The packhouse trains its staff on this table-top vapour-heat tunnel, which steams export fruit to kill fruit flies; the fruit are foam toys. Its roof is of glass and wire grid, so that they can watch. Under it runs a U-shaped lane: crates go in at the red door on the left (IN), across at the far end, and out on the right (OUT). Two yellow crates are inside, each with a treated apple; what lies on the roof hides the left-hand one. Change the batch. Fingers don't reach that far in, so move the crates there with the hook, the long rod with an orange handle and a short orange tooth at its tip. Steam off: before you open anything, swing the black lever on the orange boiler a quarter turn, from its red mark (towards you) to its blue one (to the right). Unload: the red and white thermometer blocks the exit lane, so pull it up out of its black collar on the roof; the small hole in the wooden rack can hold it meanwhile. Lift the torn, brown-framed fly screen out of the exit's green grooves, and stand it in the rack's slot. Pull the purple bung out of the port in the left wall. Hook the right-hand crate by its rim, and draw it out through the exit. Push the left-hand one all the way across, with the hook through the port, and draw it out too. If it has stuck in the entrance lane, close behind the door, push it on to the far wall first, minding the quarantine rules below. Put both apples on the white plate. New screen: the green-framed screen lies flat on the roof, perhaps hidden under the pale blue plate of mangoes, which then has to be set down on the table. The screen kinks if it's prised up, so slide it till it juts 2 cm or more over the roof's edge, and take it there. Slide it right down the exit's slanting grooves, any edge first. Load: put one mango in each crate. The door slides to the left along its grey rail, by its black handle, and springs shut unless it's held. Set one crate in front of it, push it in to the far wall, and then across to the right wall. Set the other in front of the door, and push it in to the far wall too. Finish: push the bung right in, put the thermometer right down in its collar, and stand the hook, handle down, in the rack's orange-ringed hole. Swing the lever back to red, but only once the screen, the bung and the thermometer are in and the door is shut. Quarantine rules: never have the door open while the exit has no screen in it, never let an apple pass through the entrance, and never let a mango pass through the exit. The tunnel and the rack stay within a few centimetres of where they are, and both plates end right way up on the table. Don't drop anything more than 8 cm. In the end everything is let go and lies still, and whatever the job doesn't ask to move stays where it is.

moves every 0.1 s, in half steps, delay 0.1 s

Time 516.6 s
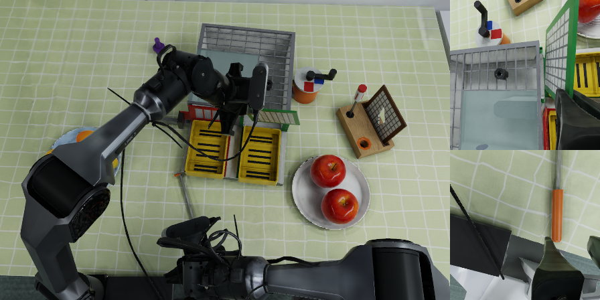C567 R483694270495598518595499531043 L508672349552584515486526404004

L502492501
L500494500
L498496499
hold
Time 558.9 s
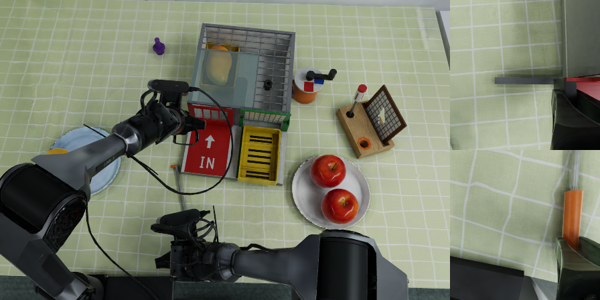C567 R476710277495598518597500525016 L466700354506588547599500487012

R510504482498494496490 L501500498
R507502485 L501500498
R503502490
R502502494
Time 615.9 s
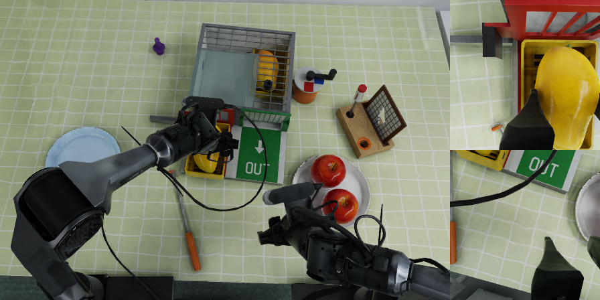C567 R525685291490590543597499525043 L484699338505594533599499487061

L497504497
L497504497
L497504497
L497504497
L497504497
L497504497
L497504497
R474498496496498499500 L498504499500500500514
R448496493490498499500 L498502499500500500509
R424494487487498500500 L499486492
R415496482487500500500 L505460494
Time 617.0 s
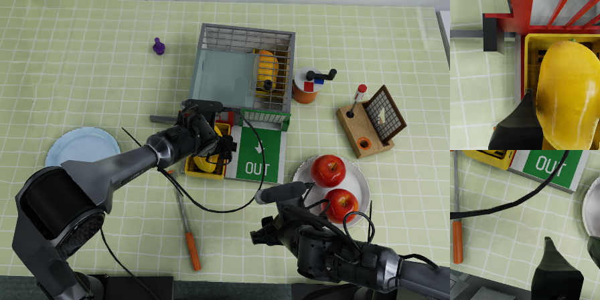C567 R518685291490591539597500526043 L483701337504595531599500487069

R416498478489500498500 L505446491
R417502474489502498500 L503426487
R420506471487502497500 L505412485505500494500
R421510469486502498500 L506404484505502494500
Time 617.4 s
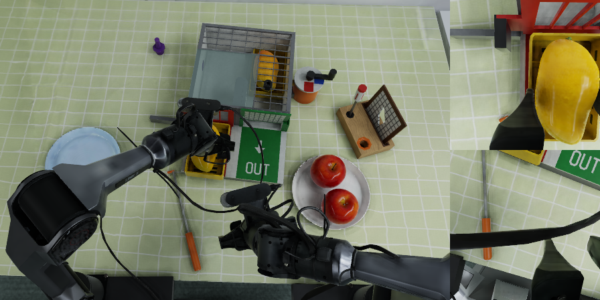C567 R504686287491594533596500527043 L481695336503595531599501488069

R422514465486502498500 L488418508512502492500
R423516461487502497500 L471434533519502490500
R426516460487502497500 L460448550523502488500
R452510472491502498500 L471460543521502491500
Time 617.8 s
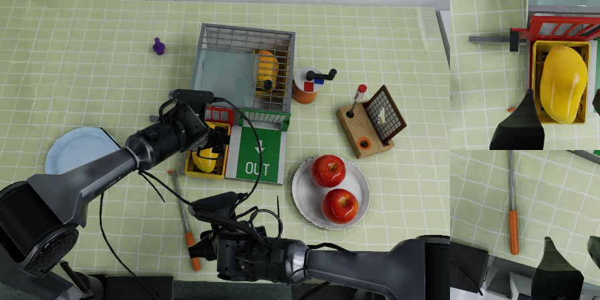C567 R490689281492596526596500528043 L476687338505593536599499489069

R460510473491502498500 L475474539519504493461
R462512473493502496500 L477484536517504496461
R461512472494502498500 L477490536515504495476
R467510474494502498500 L479488534514504496495
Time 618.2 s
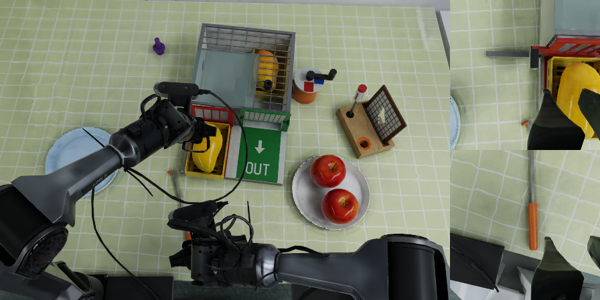C567 R484692277494597522596499528043 L471688343505591541599499489031

R474506478494502498500 L485484529514504496500
R485502487 L495480522511504496500
R486500488 L497480519511504496500
R488502490 L497482516510504498500
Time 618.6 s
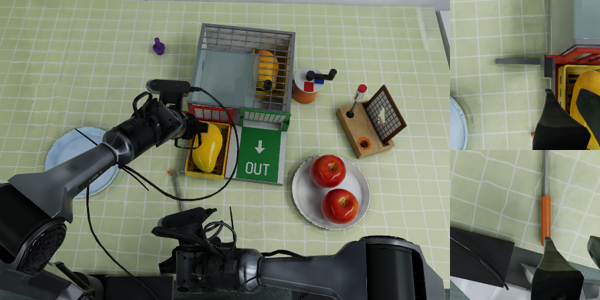C567 R480693275495598521596499528043 L468689346505590544599499489030

R485502487497502500500 L496486517510504498500
R486502485 L496486517508504497500
R485502487496502499500 L496488517508502497500
R488500490 L498488517508502497500
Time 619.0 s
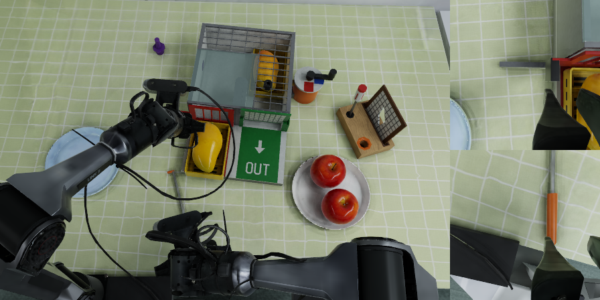C567 R478695273495598520596499528043 L465690347505589545599500488030

R494498492 L502486513507502498500
R497496495 L507484511507504498500
R498496496 L506484508505504497500
R498496496 L508484509505504497500
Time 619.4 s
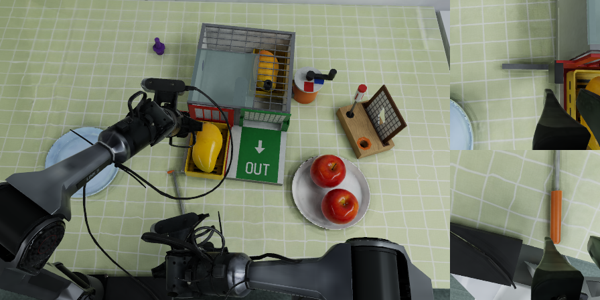C567 R477695272496598519596499528043 L465690348505589546599500488030

R498496496 L508484509505502497500
R498496499 L508484507
L506486505
L506486505
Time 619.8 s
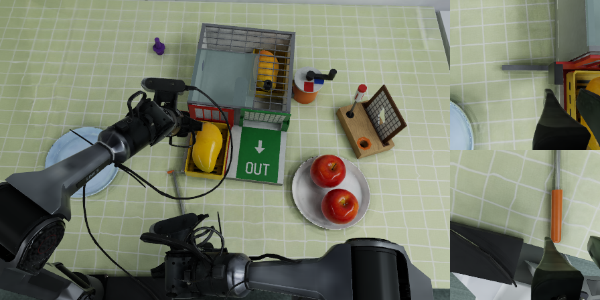C567 R477694272496598519596499528043 L465690348506589546599500487030

L505488504
L503490503
L502494501
hold
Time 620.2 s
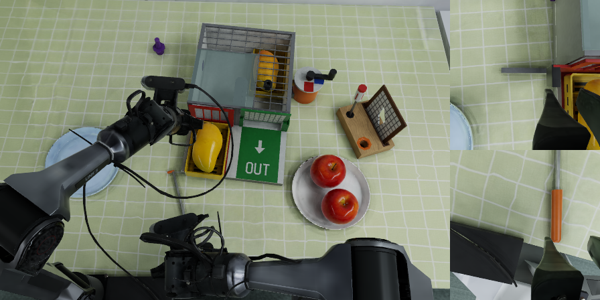C567 R477694272496598519596499528043 L465689349506588547599500487030

hold
hold
R502522504 L501516508
R505544507 L503530515
R506542505 L502528513
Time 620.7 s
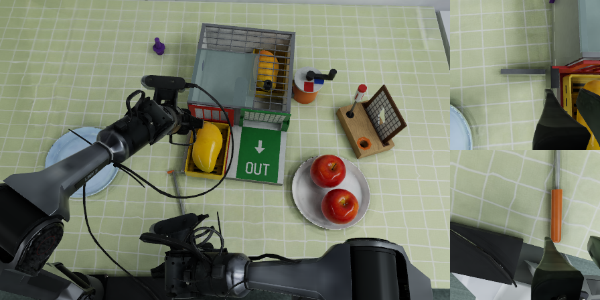C567 R478697272497598518596498528043 L466689350508587548599499487030

R503544508 L500538513
R501540511 L498538514
R500540513 L498540514
R501536511 L497538513
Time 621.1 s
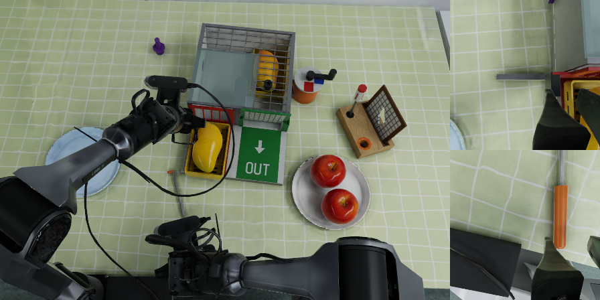C567 R478703272497598517596498527043 L467693352508587548599499486030

R501530511 L498532511
R499526510 L498528509
R499524510 L498524509
R501522508 L496524507
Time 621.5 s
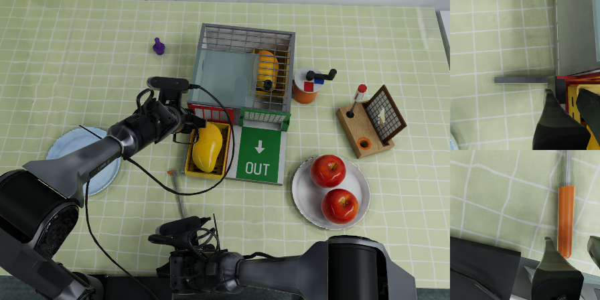C567 R478707273497598518596498527043 L467696354508587548599499486030

R502522510 L496524507
R502520510 L498524506
R503514508 L497520503
R503508505 L497516503
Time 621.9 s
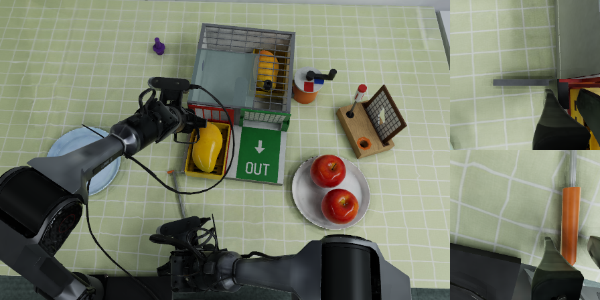C567 R477710273497598518596498527043 L467698355508587548599499486030

R503506505 L496514502
R503506505 L496512502
R503504505502498501460 L494514500499500502476
R502504504502498501460 L496514499497500503476
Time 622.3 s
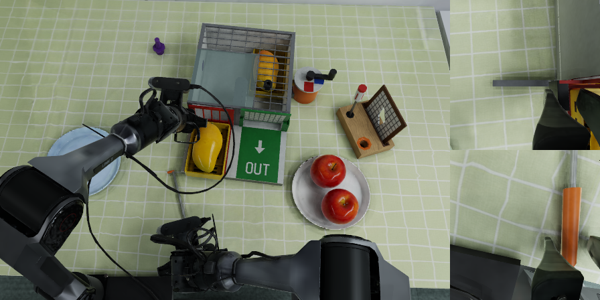C567 R478710274497598518596498527027 L467698355508587548599499487017

R500502503502498501474 L496512499497500503490
R500500503500500500486 L500510497499500502495
R502500501500500500486 L498510499499500502495
R502500501500500500486 L498510499499500502495
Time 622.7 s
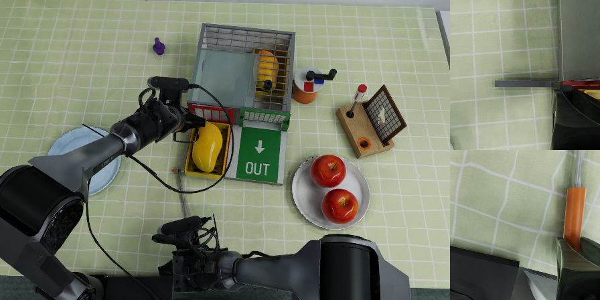C567 R478710274496598518596499528016 L466698355507587549599499487012

L500508497
L500508497
L500510497
L498510499
L500508497
L500508497
L500510497
L498510499
L498510499
L500508497
R503478487 L500508497
R504454474 L500510497
R507428467499500507490 L479508500
R506410463500502513490 L459506505
R504414464497504516490 L449506504
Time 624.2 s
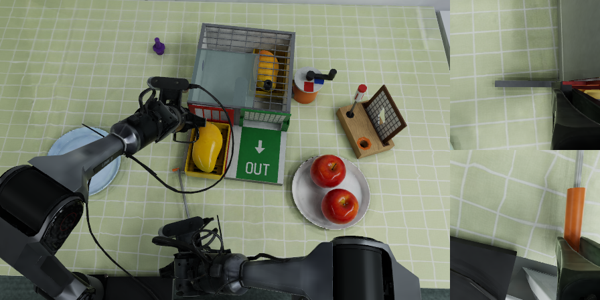C567 R479702272494598519596501528016 L465698355507587549599499487012

R508426460488512516490 L428506507
R509436455480518517490 L416504509
R508452460480516514490 L427504508
R514476459482512506490 L430504508
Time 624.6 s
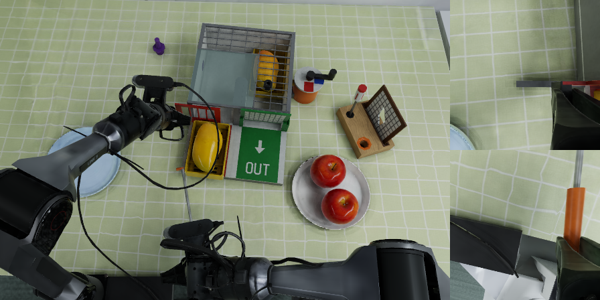C567 R481692267486598514597511520016 L456698356508587548599499487012

R520496462486510501490 L434502506
R524506463487508497490 L435502508
R520504464489506498490 L442502506
R511498472493504499490 L456502505
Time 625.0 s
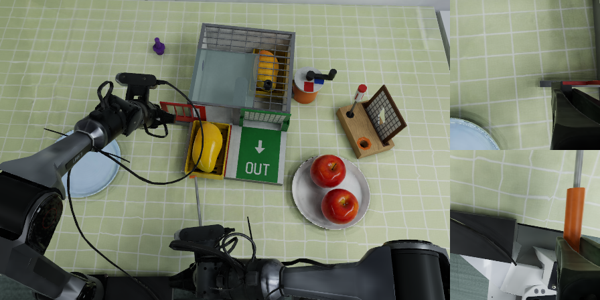C567 R485694263490599508599509514016 L448698357508588548599499487012

R505498478 L465502504
R503500484497500500490 L468500504502500501490
R503502487498498499490 L468500504
R500502487 L468500504
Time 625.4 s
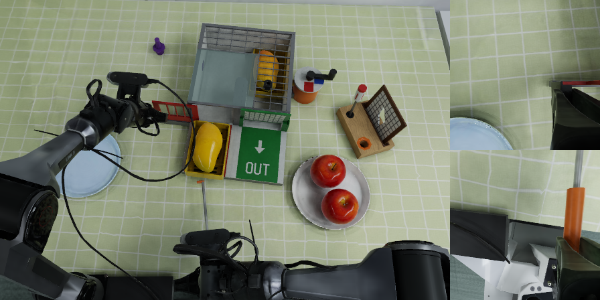C567 R488695262492599508599507513016 L444698358508588548599499487012

R500504487498498499490 L469500502
R500508487 L470500504
R498506487498498499490 L473500503
R496504489 L480500502
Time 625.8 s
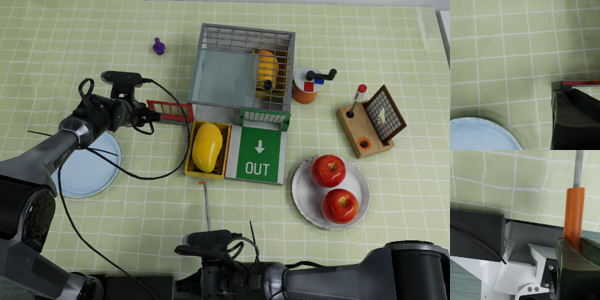C567 R489697262493599507599506514016 L441698358508588548599499487012

R493500489 L486500501
R493498489 L489500501
R493498489 L489500501
R493498489 L489500501
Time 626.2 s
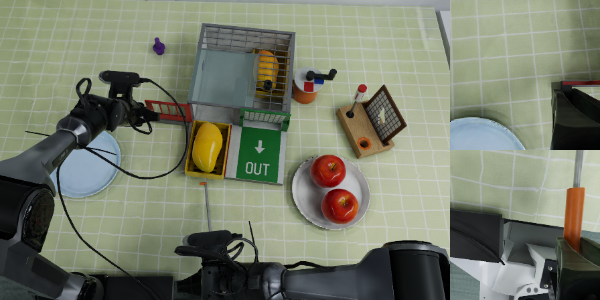C567 R489697262494600507599505514016 L440698358508588548599499487012

R494498492 L489500501
R494496495 L489500501
R494496498 L489500501
R494496498 L489500501
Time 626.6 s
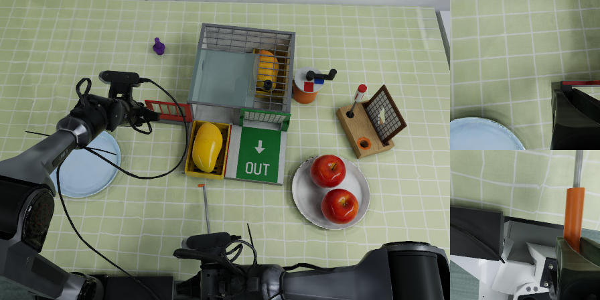C567 R488697261493600507599506515016 L440698358508588548599499487012

L489500501
L489500501
L489500501
L489500501
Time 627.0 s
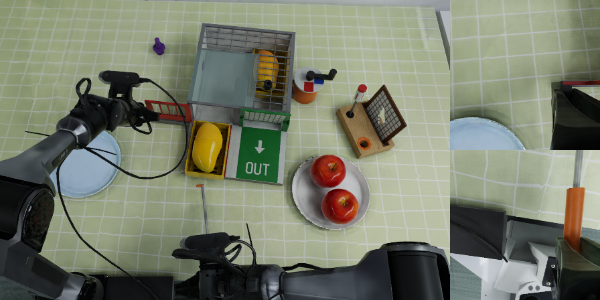C567 R488697261493600507599506514016 L440698358508588548599499487012

R500506518500504500490 L489500501
R500510537500506500490 L489500501
R501510548499506502490 L489500501
R500506552500504503490 L489500501
R501502554 L489500501
R502502557500502503490 L489500501
